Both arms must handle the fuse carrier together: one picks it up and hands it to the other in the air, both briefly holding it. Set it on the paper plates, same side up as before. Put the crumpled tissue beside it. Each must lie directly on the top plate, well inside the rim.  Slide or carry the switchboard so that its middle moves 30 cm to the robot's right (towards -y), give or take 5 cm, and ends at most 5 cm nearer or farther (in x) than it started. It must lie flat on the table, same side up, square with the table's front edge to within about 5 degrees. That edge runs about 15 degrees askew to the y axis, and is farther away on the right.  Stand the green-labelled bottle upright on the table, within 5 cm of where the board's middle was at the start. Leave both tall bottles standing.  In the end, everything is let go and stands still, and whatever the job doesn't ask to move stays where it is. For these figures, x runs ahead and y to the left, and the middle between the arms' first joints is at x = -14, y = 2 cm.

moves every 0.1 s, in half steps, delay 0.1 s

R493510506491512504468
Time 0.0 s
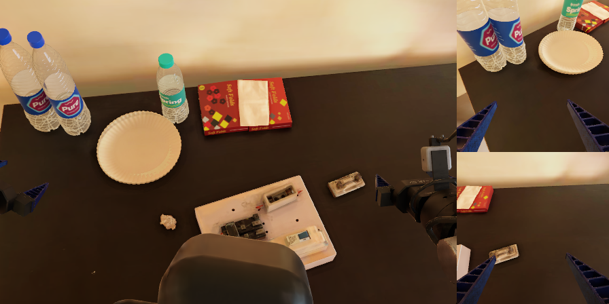C560 R586719363489558581599502512104e600720265 L399720364538558572588501453104e371685250

R487520514480524511469
R480522517478524512482
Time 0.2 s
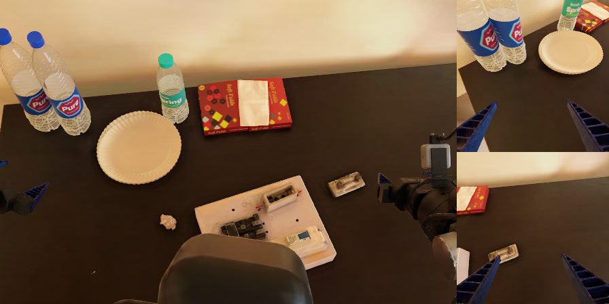C560 R585721364494563577600507501075e600719269 L399720364538558572588501453104e371685250

R483522516478526510500e523448544
R483522516478526510500e525440541
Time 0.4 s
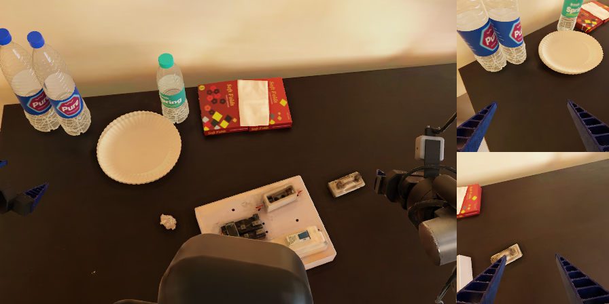C560 R583724366499569572599512490073e601714274 L399720364538558572588501453104e371685250

R485524516478526510500
R483524516476526512500
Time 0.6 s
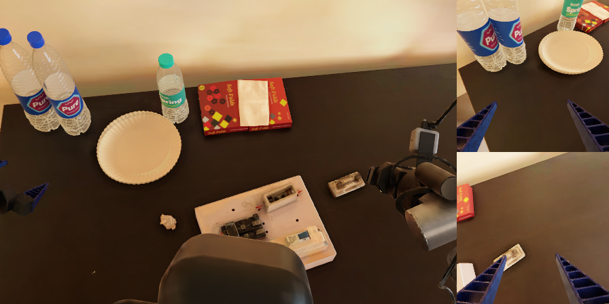C560 R582726367504575566597514479073e602710279 L399720364538558572588501453104e371685250

R482522517478526512500e495458555
R483522516478526512500e497452548
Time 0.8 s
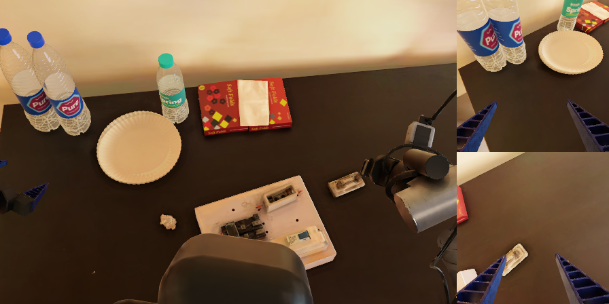C560 R580728369506580559593517467073e601706285 L399720364538558572588501453104e371685250

R485524516476526510500
R485524516476528510500
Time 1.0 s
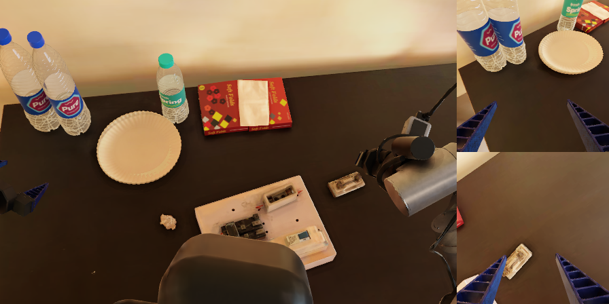C560 R578731370508586551588518457073e600703290 L399720364538558572588501453104e371685250

R485520514480524511500e482468544
R490512509487516507500e501464520
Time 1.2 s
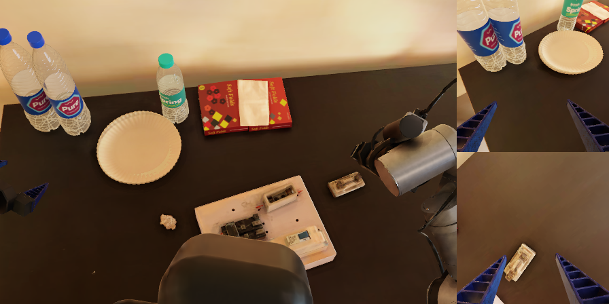C560 R576733372508590544583518447073e598700295 L399720364538558572588501453104e371685250

R499508506485518506500
R497508503480524509500
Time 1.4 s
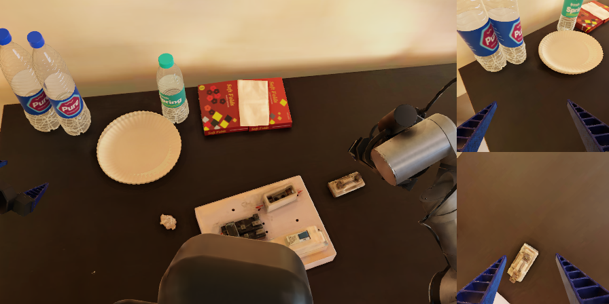C560 R576734372509592539579517441073e596697298 L399720364538558572588501453104e371685250

R495508503476528512500
R493508504476528512500e481458533
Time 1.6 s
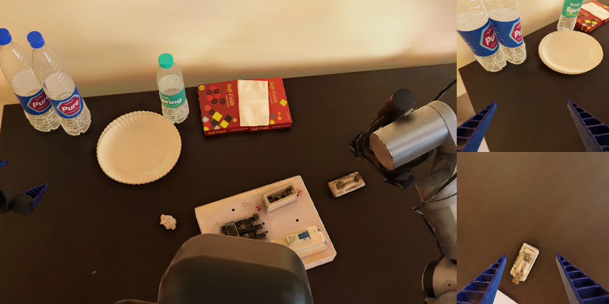C560 R575735372508595530572515432073e594694302 L399720364538558572588501453104e371685250

R495508503478528512500e480456530
R501506504478528512500
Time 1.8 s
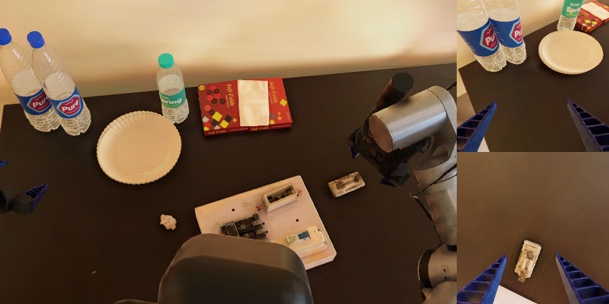C560 R575735373507597521564512424073e591690306 L399720364538558572588501453104e371685250

R497508503476528512500
R494508501476530512500
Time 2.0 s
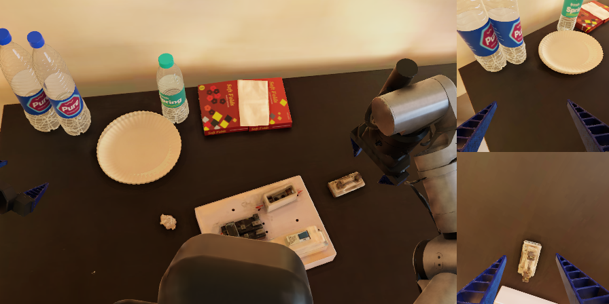C560 R574736373504599512555508417073e588686309 L399720364538558572588501453104e371685250

R497506503478530512500
R497506503478528512500
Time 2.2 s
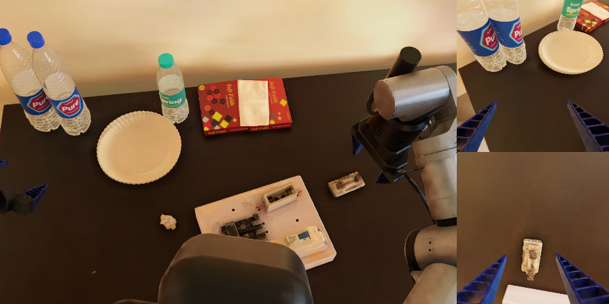C560 R574737373500600504546504411073e584683313 L399720364538558572588501453104e371685250

R498504500485516508500
R500502500494506501500
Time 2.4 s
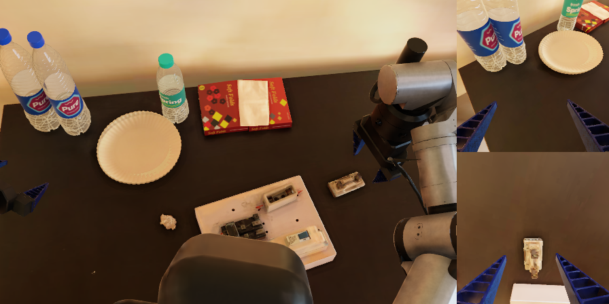C560 R573737374497600498539500408073e580680315 L399720364538558572588501453104e371685250

hold
hold
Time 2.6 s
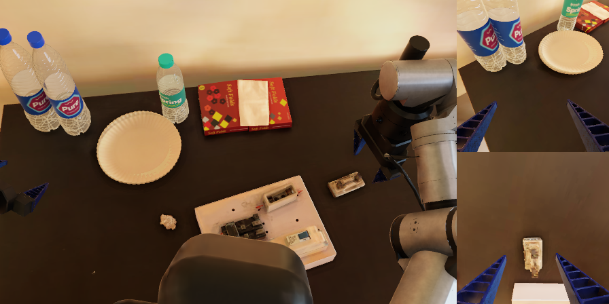C560 R573737374497600498539499408073e579680315 L399720364538558572588501453104e371685250

hold
hold
R493528496500496500487
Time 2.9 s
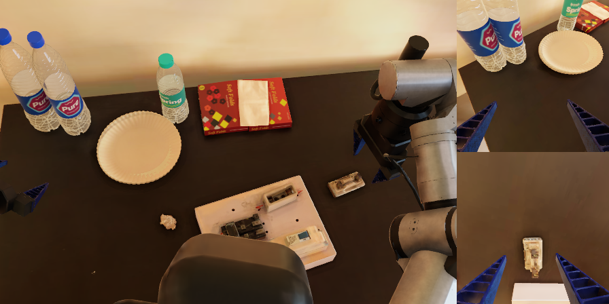C560 R573737374497600498539499408073e579680315 L399720364538558572588501453104e371685250

R487558491500494500487
R486564487500494500493
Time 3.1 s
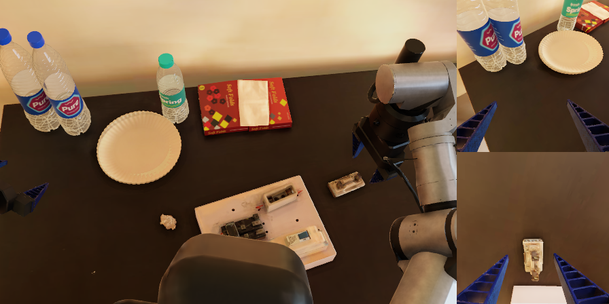C560 R572743373498600498541499409061e580684314 L399720364538558572588501453104e371685250

R490542492
R493524496e515498492
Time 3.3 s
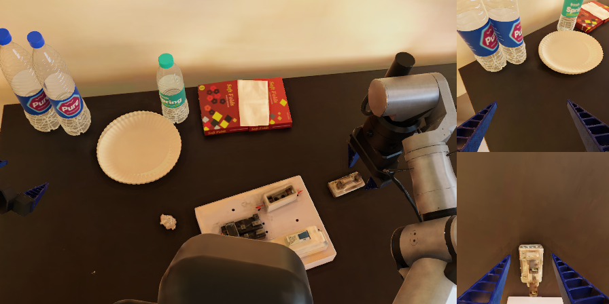C560 R571748372498600498542499409061e582686313 L399720364538558572588501453104e371685250

R496512499500500502460e511488495
R506504499500500498460
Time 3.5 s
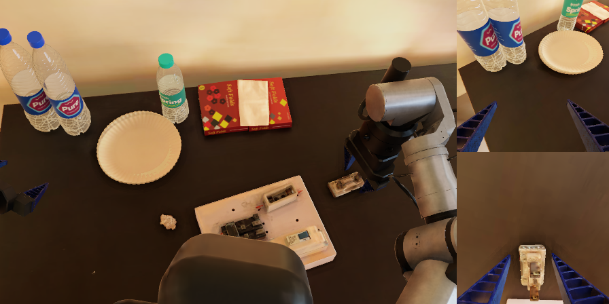C560 R571750372497600498542499409046e583686313 L399720364538558572588501453104e371685250

R500498500500500500460
R500498500500500500465
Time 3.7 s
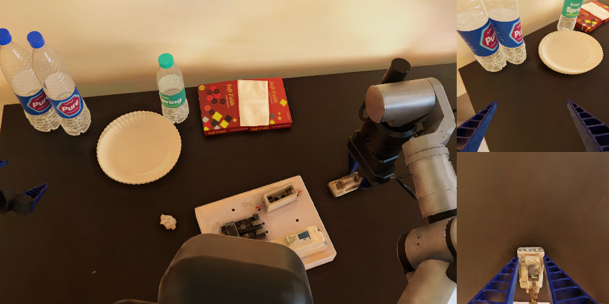C560 R571750372497600498542499409036e583686313 L399720364538558572588501453104e371685250

R500498500500500500465
R500500500500500500465
